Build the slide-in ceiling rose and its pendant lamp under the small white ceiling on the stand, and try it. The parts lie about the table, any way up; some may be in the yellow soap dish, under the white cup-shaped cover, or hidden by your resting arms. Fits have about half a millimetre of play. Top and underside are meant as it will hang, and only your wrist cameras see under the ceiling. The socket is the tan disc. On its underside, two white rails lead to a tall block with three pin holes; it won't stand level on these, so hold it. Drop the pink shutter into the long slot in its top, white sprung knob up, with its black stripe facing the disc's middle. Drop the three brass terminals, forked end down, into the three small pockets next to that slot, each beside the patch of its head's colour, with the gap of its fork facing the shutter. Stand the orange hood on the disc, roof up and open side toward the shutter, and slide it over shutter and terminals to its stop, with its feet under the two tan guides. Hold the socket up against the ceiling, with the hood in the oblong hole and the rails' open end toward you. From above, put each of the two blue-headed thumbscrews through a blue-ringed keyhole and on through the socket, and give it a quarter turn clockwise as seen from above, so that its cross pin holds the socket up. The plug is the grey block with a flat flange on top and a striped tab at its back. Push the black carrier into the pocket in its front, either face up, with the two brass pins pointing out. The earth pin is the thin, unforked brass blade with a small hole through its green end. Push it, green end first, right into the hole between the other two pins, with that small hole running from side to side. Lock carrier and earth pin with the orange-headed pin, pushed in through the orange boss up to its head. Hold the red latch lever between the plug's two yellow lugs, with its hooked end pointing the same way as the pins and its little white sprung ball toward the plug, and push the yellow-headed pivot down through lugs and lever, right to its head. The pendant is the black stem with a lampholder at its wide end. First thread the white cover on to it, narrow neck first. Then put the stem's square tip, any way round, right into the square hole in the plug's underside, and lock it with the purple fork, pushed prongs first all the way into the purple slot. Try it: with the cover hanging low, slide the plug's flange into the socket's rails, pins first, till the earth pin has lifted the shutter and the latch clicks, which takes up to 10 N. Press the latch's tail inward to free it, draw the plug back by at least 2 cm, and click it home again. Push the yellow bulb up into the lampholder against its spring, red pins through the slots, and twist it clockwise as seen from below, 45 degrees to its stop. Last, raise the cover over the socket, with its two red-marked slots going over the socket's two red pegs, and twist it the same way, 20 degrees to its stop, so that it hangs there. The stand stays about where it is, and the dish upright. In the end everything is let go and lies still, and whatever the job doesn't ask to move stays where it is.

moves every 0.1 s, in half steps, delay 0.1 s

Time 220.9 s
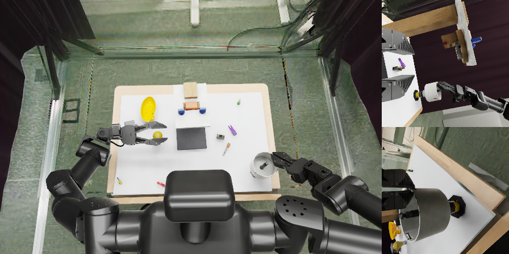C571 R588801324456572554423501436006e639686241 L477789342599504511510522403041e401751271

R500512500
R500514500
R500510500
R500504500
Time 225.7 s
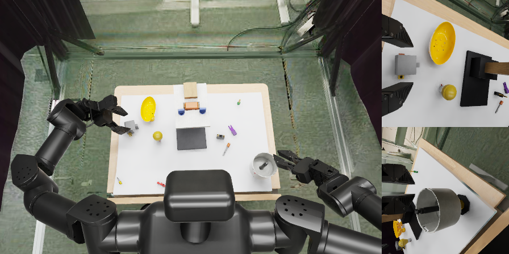C571 R589792322457572554423501436020e637680234 L428816361550586513526500403070e386728275

L511536500
L506534501501500503500
L504524500
L506520501
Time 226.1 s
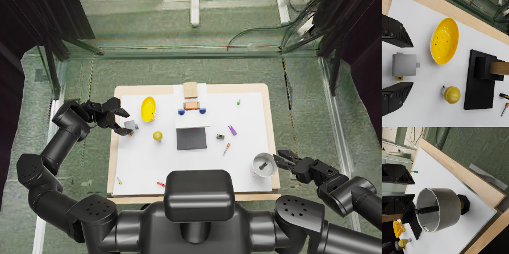C571 R589792322457572554423501436020e637680234 L430822361549586513525500403070e388731277

L504518500
L504518500
L502516501
L504516502
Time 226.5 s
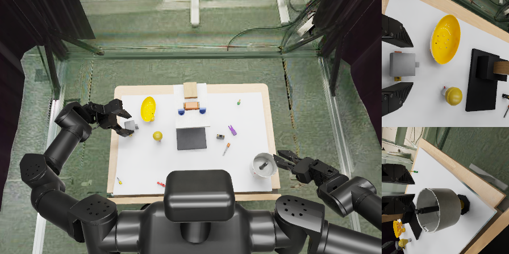C571 R589792322457572554423501436020e637680234 L431825362549586513525500403070e390733278

L504516502
L504512500
L503506499
hold
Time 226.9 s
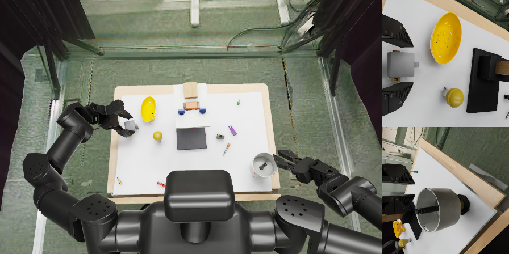C571 R589792322457572554423501436020e637680234 L431827362549586513525500403070e391734278

hold
hold
L500502500500500500464
L500502500500500500464
L500500500500500500471
